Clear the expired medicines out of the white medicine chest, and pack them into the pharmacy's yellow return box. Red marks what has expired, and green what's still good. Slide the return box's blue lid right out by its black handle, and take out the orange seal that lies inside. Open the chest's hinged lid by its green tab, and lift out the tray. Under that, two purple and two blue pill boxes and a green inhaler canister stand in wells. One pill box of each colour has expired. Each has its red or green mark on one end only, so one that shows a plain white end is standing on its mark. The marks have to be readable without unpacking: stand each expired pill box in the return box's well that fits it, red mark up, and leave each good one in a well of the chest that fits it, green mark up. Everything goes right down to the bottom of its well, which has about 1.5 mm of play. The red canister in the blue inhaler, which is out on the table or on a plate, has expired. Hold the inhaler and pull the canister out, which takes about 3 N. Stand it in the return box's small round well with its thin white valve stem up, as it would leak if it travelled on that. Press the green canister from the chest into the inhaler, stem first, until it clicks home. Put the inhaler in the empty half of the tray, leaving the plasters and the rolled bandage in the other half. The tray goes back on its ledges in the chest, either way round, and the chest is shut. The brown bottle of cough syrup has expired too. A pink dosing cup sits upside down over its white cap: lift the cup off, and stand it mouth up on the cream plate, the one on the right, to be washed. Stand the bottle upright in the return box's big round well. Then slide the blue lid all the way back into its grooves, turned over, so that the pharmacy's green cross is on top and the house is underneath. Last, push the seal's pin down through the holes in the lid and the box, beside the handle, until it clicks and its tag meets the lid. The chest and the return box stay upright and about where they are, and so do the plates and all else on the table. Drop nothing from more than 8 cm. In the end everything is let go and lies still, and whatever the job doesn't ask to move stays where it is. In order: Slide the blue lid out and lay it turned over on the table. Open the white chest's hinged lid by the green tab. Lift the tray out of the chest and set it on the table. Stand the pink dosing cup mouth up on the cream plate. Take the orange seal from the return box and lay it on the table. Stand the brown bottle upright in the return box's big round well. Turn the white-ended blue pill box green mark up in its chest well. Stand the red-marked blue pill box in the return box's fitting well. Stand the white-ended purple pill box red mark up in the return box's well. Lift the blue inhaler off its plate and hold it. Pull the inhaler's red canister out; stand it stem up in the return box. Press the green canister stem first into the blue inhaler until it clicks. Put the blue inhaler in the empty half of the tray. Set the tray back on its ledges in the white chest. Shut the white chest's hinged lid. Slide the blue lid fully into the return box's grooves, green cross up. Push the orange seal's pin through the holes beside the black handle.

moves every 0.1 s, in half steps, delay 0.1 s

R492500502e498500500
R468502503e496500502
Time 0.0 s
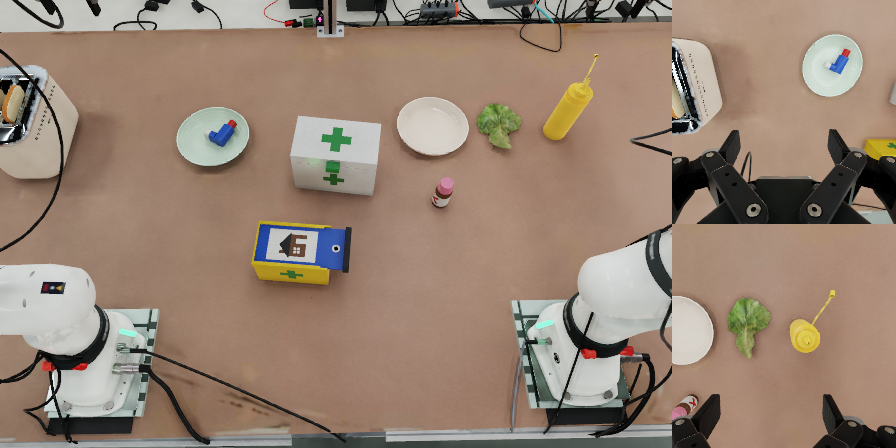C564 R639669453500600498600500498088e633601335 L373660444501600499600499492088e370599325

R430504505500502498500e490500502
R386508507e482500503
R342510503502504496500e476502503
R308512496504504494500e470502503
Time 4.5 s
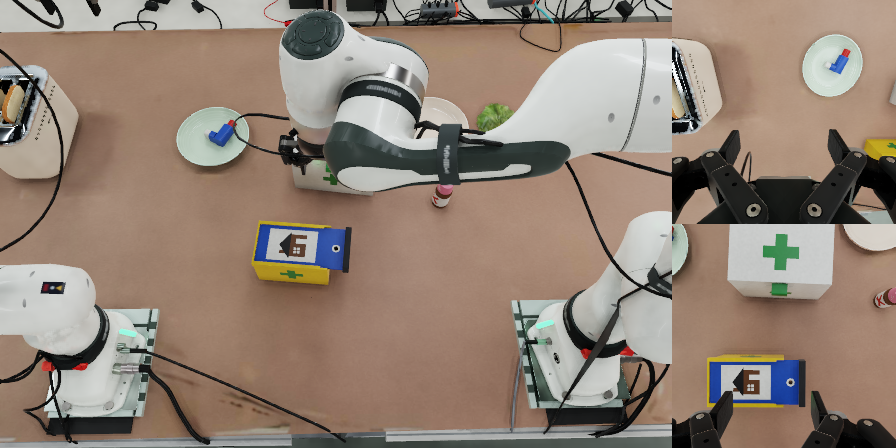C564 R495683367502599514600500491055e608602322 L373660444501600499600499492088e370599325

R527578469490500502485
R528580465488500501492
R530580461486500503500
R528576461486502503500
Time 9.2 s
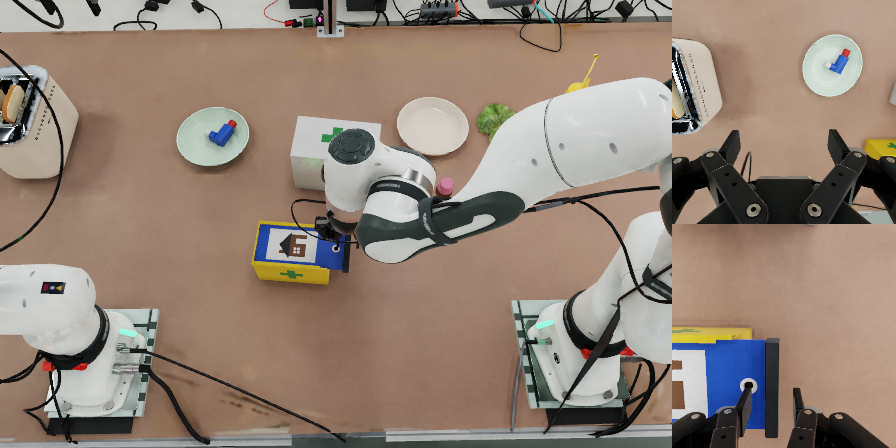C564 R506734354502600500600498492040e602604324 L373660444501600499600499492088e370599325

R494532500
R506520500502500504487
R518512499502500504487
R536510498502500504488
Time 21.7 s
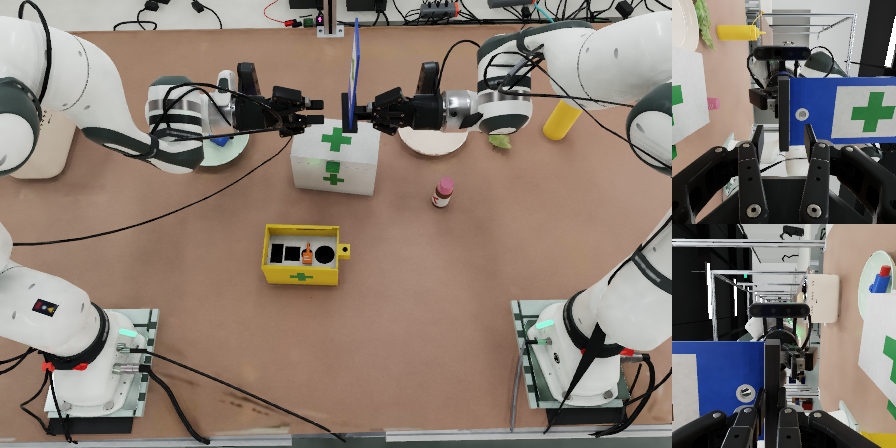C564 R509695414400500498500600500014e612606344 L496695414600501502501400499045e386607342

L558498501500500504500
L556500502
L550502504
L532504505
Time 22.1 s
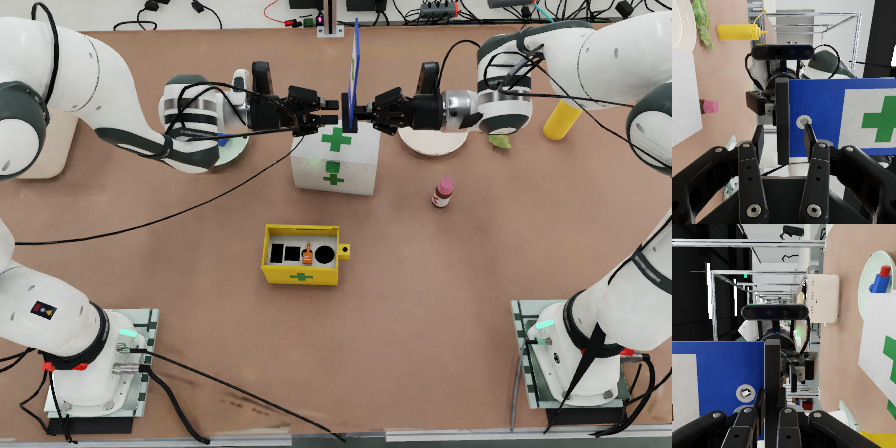C564 R509695414400500498500600500014e612606344 L504695413600502502502400499045e388608343

L516504507
L504502506
L500500506
L498498504498500500460
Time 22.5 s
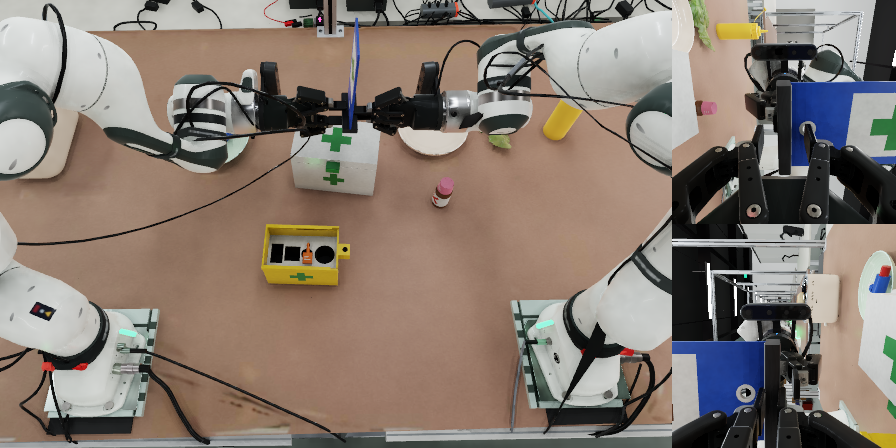C564 R509695414400500498500600500014e612606344 L506695414600502502502400499045e389609344

L498498504498500500460
L498500504498500500460
L498500502498500502473
L498500502498500500486
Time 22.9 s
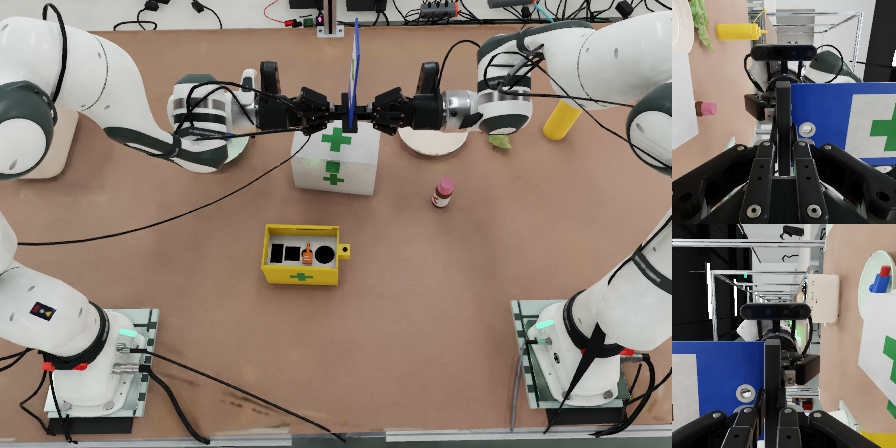C564 R509695414400500498500600500014e612606344 L506695414600502502502400499014e389609344

L498500502498500500486
L498500502498500500486
hold
hold
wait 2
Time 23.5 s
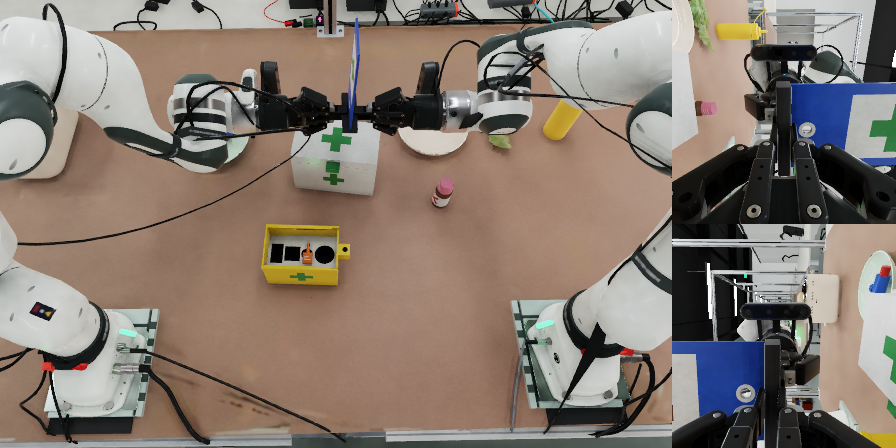C564 R509695414400500498500600500014e612606344 L506695414600502502502400500014e389609344

R500500498500500498531
R500500498500500498531
R500500498500500498531
R500500500500500498520
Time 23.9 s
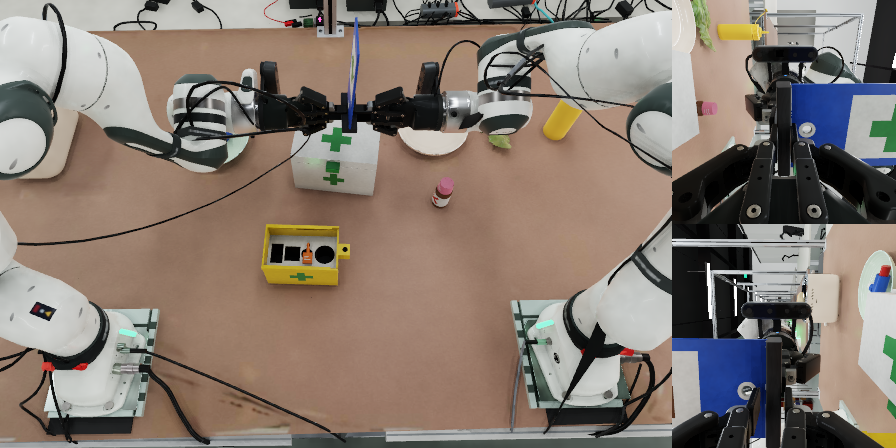C564 R509695414400500498500600500038e612606344 L505696415600503502503400501015e389609344

R500500502500500498507 L504496496
L504494494
L504496492
L504496492
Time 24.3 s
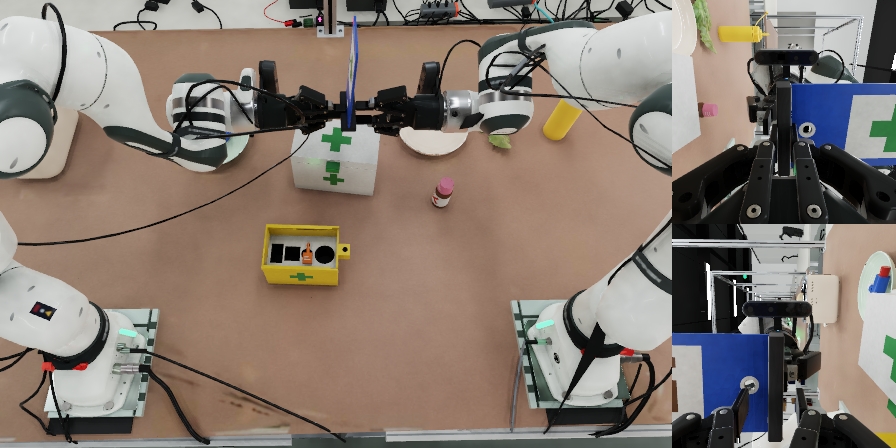C564 R509695414400500499500600500045e613606343 L505695415600502503502400500015e389609344

L504498492
L502498492
L502498494
L500498496
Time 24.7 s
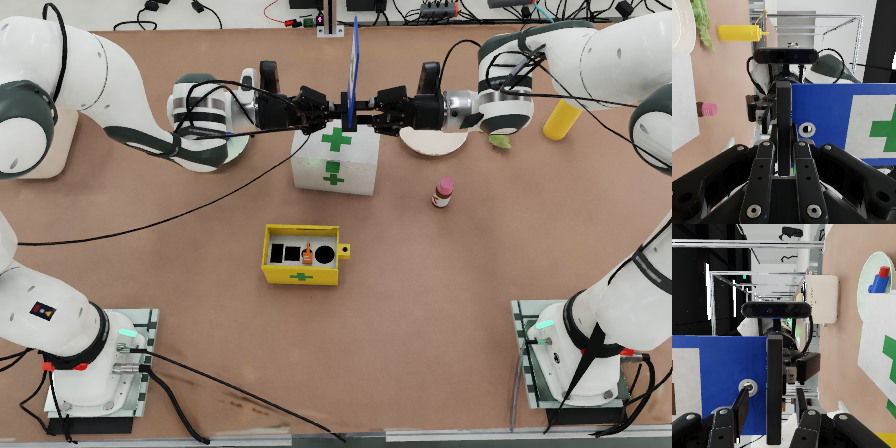C564 R509695414400500499500600500045e613606343 L506695414600502502502400500015e389609344

L474498497
L448496498
L426498495502502504490
L410498490504500506490
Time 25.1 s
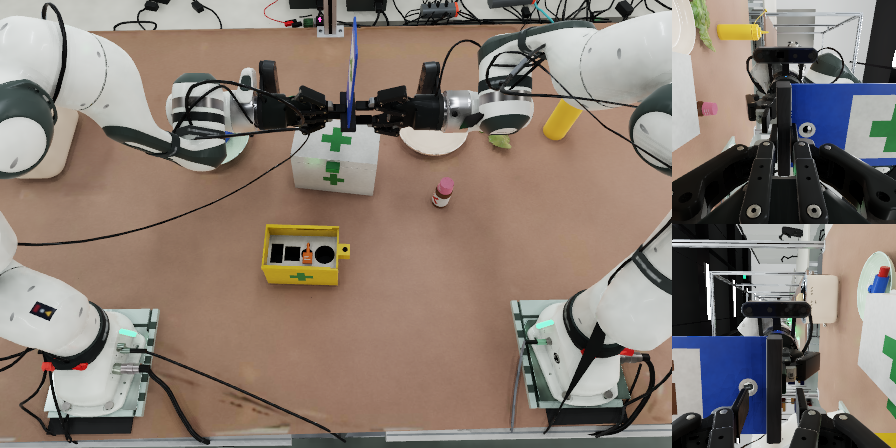C564 R509695414400500499500600500045e613606343 L503696415600502501502400500015e388609344

L419496478507500516490
L433492467511500523490
L450492456518502535490
L456498450524502543490
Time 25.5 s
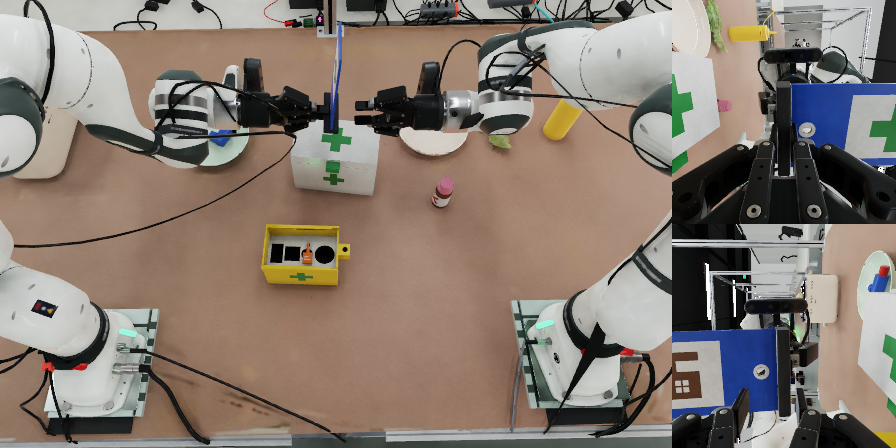C564 R509695414400500499500600500045e613606343 L495697415599511500511401494015e386606340

L460500446526502549490
L462502444526504549490
L462502444526506551490
L460504448526506549490
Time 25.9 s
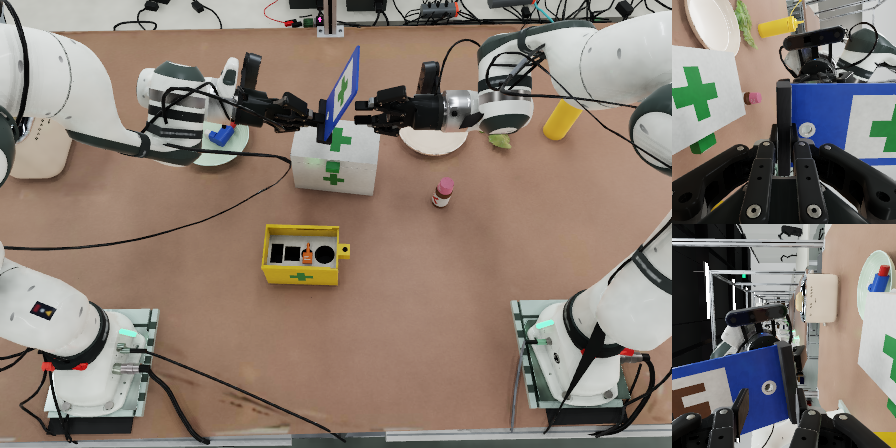C564 R509695414400500498500600500045e613606343 L493699409594534499533408480015e384602330

L458506452526508549490
L458508454526508549490
L458508454526510549490
L458508456524512549490
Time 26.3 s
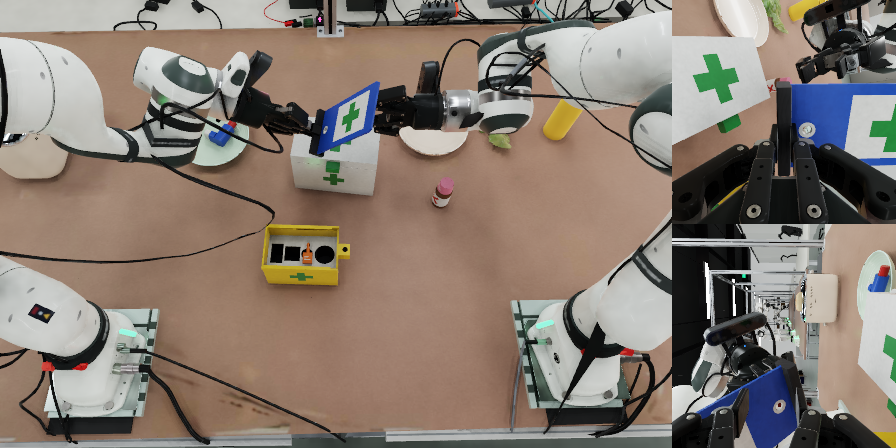C564 R509695414400501498501600500045e613606343 L490701404582557498553423465015e383600322

L460506458522512545490
L460504464520510539490
L461504468519508533490
L467502477513502523490
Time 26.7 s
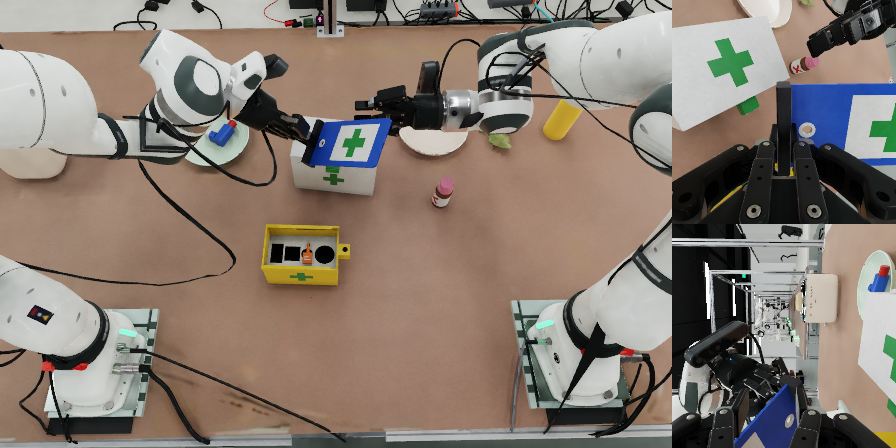C564 R509695414400501498501600500045e613606343 L488703399568573498564439453015e382599317

L469500479511502521490
L469502479511504521490
L467500479511506523490
L469500479513506523490
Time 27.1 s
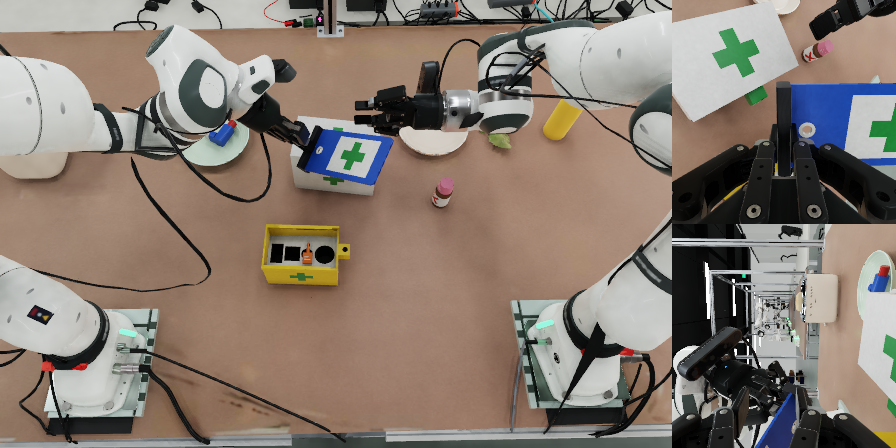C564 R509695414400501498501600500045e613606343 L486704396560580498567448447015e382599315

L471496483511502517490
L475494487508498510490
L474494491506496506490
L474494495506496504490
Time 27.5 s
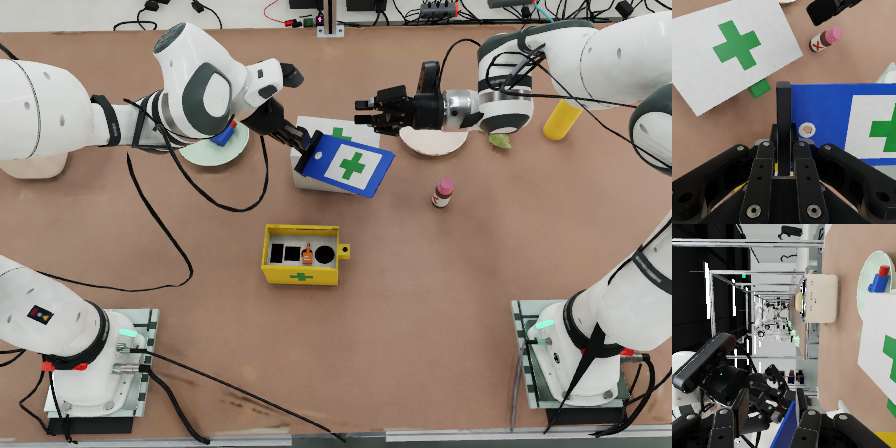C564 R509695414400501499501600500045e613606343 L486704395556583498568453444015e382599314

L474494495504496504490
L474494495504496504490
L476494497504496502490
L482494497
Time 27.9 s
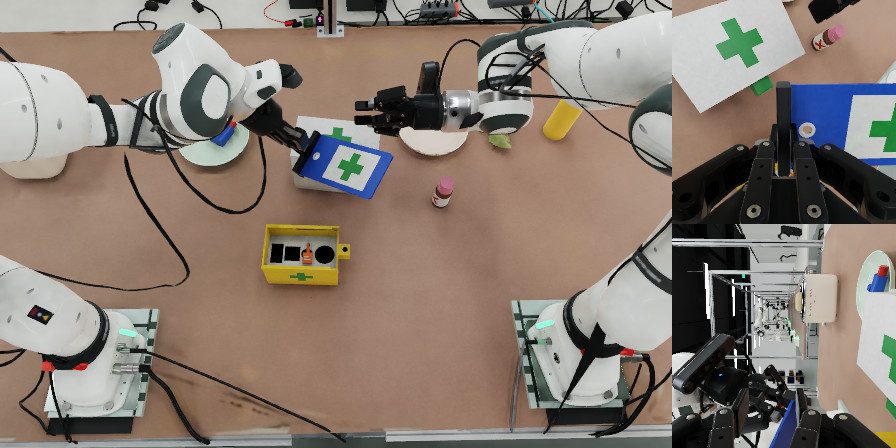C564 R509695414400501498501600500045e613606343 L484704394554584499569454444015e381598312

L490496500
hold
hold
L506502502
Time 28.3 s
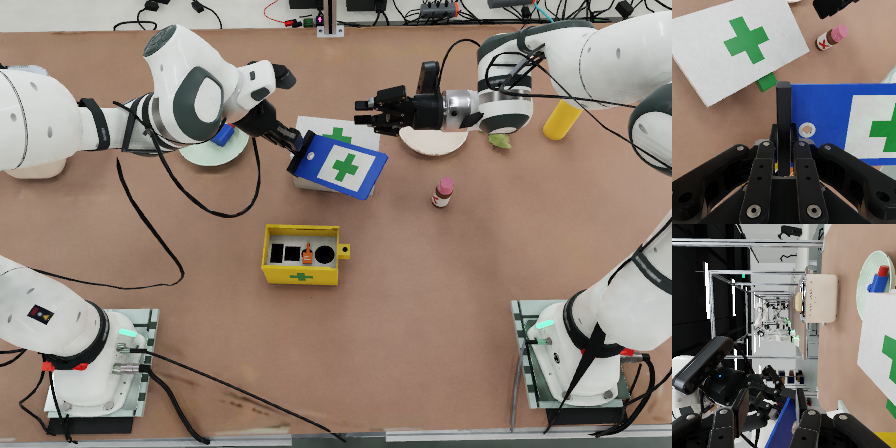C564 R509695414400501498501600500045e612606343 L482703394554584501570456444015e380598309

L506502502
L506502502
L506502502
L506502502
L506502502
L506502502
L506502502
R498502498500500492500 L503508488506510510490
R496504498499502484500 L501512474511520523490
R494506498499504470500 L502514460517532529490
R492502494500504460500 L504512452519538531490
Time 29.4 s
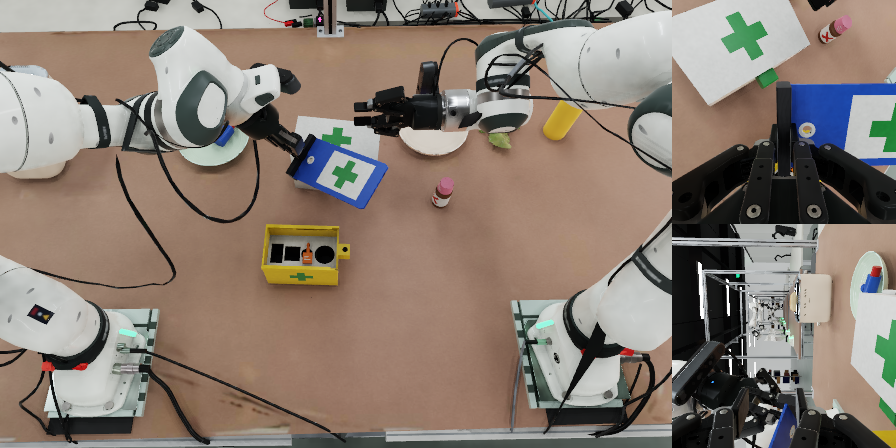C564 R508698415400508499508600499045e613605342 L482705391547588501569464437015e380598309

R494492490500504452500 L506510448519544525490
R497486486500506450500 L506506444517546521490
R497486486500506450500 L507504440517550517490
R497490484500506452500 L509504436519554515490
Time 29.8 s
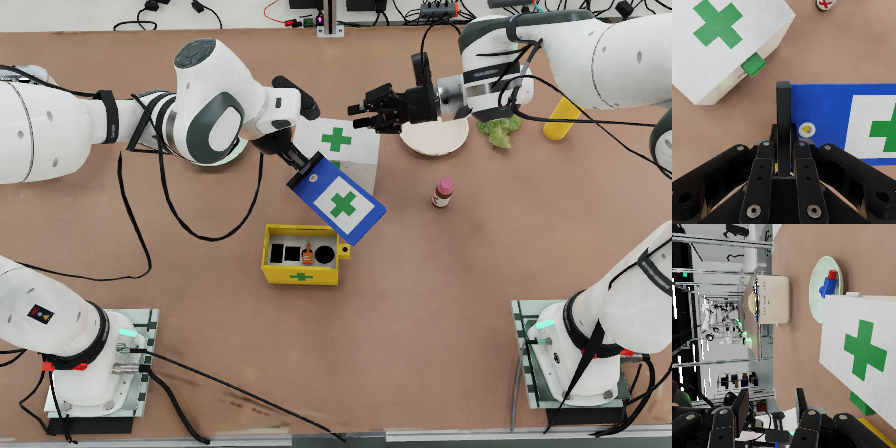C564 R507700414406534500534594499045e615603336 L485708383537593501557478421015e381598308

R497496486500508452500 L509504434519558513490
R497502488500508450500 L507504432519558513490
R497506488500508450500 L503506432519558513490
R495504488500508452500 L499508432519558513490
